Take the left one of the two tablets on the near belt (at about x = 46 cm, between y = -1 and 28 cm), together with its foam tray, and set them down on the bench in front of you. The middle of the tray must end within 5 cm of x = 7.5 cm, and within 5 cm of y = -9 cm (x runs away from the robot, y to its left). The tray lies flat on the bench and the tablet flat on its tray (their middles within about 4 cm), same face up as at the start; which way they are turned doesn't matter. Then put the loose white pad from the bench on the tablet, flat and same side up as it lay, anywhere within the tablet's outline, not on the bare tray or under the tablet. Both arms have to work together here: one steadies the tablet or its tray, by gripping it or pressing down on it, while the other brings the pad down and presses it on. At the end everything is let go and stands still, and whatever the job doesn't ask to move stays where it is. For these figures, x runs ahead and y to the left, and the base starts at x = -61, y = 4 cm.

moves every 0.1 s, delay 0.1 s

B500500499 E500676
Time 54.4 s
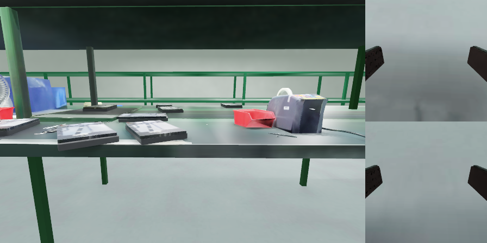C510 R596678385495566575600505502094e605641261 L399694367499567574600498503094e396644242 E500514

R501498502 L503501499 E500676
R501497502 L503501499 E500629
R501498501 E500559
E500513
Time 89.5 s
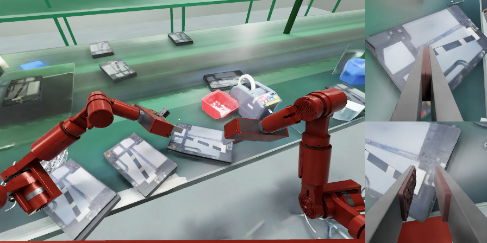C545 R545626352475588540597522512019e587614293 L500623362572565524553471420000e399601304 E500545

R502501501492493493500 L504495498507516498500
R502500501492493493500 L504495497507515498500
R501499501496496496500 L502497498503508499500
R501500501496497497500 L502497499503507499500
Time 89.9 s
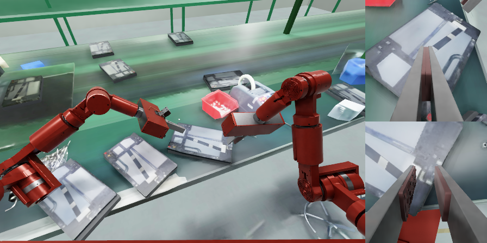C545 R546626352480594528597514520019e586607300 L502622361577562514533479408000e398598306 E500545

R501501500494495495500 L503497499505511499500
R501500500495496496500 L502497498504510499500
R502500500495496496500e492490505 L503497498504510499500
R502501501495495495500e491489506 L503497498504511498500
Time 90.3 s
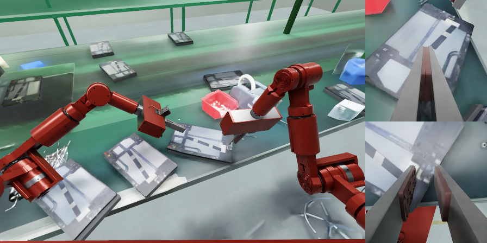C545 R547627352485597519596510525019e585603303 L503621361579560506519485403000e399595308 E500545

R501501501495496495500 L503496498504510498500
R501500500495496495500 L503496498505510499500
R501500500494495495500 L503496498505511499500
R501500501494495495500 L503497498504510499500
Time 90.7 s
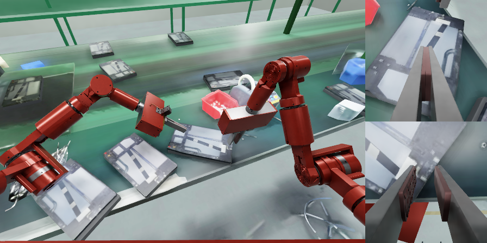C545 R547628352491599510595505531019e582598306 L504620360581559497502492400000e402591310 E500545

R502500501495495495500 L503496498504511499500
R502501500495495495500 L503497499505512499500
R501500501495496496500 L503496499504510499500
R500500501497498498500 L502497499501504499500
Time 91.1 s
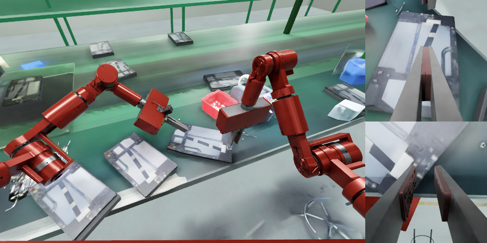C545 R548628352498600501592501538019e580592308 L505619359580558487485499401000e407586312 E500545

R500499500 L501498499
hold
hold
hold
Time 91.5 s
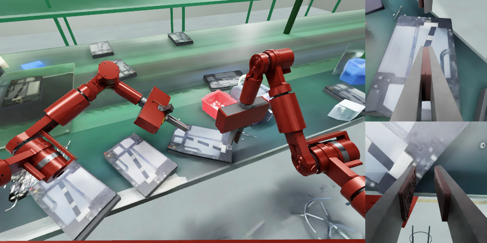C545 R548628352499600499592501539019e578591309 L505618359581558486483500401000e409584313 E500545

B505501505
B510502510
B514503514
B517504516
B517504517
B517504517
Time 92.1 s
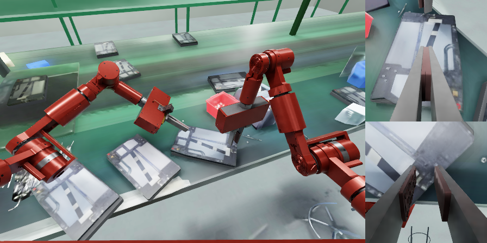C545 R548628352499600499592501539019e579591309 L505618359581558486483500401000e409584313 E500545

B517504517
B517504517
B517505517
B517505517
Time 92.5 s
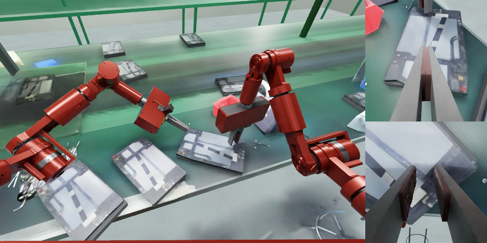C545 R548628352499600499592501539019e579591309 L505618359581558486483500401000e409584313 E500545

B517504517
B517504517
B517504517
B517504517
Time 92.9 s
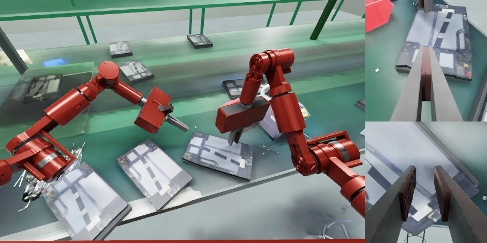C545 R548628352499600499592501539019e579591309 L505618359581558486483500401000e409584313 E500545

B518504517
B517504517
B517504516
B517504516
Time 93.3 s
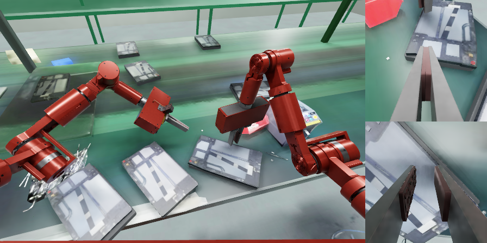C545 R548628352499600499592501539019e579591309 L505618359581558486483500401000e409584313 E500545

B517504517
B517505517
B517505517
B517505517
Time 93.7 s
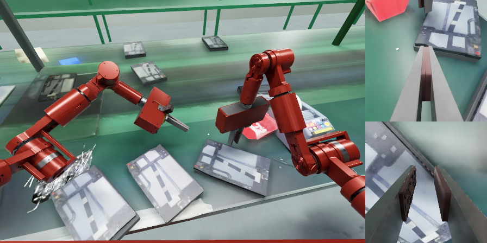C545 R548628352499600499592501539019e579591309 L505618359581558486483500401000e409584313 E500545

B517505517
B517505517
B517505517
B517505517
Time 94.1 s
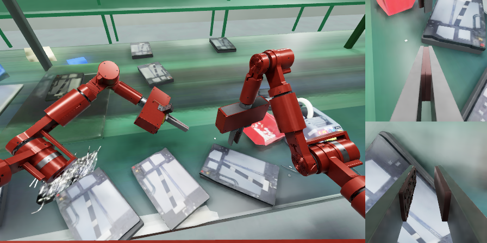C545 R548628352499600499592501539019e579591309 L505618359581558486483500401000e409584313 E500545

B517506517
B517506517
B517506517
B517505517
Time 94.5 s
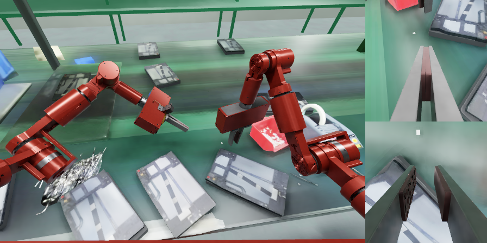C545 R548628352499600499592501539019e579591309 L505618359581558486483500401000e409584313 E500545

B517505517
B512504512
B507503507
hold
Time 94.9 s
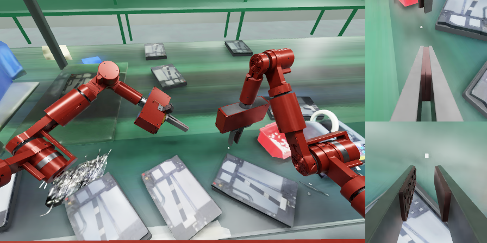C545 R548628352499600499592501539019e579591308 L505618359581558486483500401000e409584313 E500545

hold
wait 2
R500501501
R500503502500501500500
R500503502
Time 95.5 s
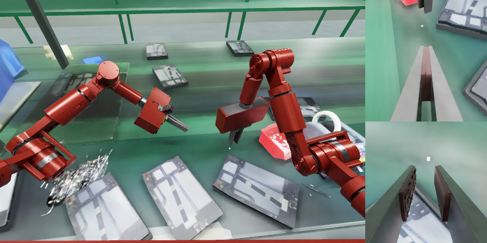C545 R548629352499600499592501539019e579591309 L505618359581558486483500401000e409584313 E500545

R500503502500501500500
R500503502
R500503502500502500500
R500503502
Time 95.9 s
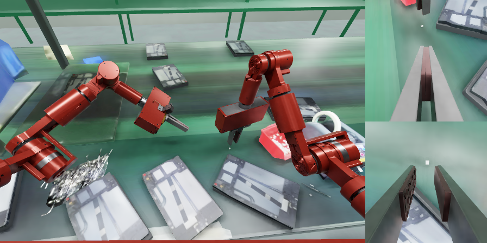C545 R548630354499600500593501538019e578591309 L505618359581558486483500401000e409584313 E500545

R500502502
R500503502e494502497
R500504502500501500500e494503496
R500504501
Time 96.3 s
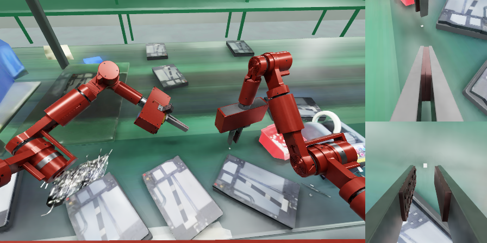C545 R548631355500600500593501536019e577592308 L505618359581558486483500401000e409584313 E500545

R500503501
R500503500
R500504500
R500504500
